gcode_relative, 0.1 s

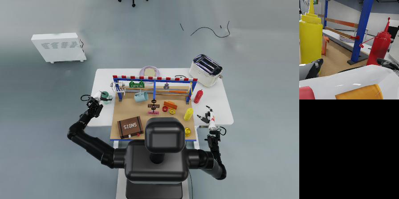R 440 -378 102, 69 73 4, 71 -68 18, 95, tips -47 91 189, -47 207 191, -51 123 149, -71 125 142, -93 128 136. L 518 389 145, 39 -72 -57, 68 64 -35, 88, tips -1 112 174, -4 221 178, 17 140 131, 32 150 122, 53 158 115. Camera -172 33 1299, 51 1 -86, 3 -100 0

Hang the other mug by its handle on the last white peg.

T2 G91 G1 X4.0 Y11.1 Z-2.4 A3.6 B-1.3 C0.0 S93.0
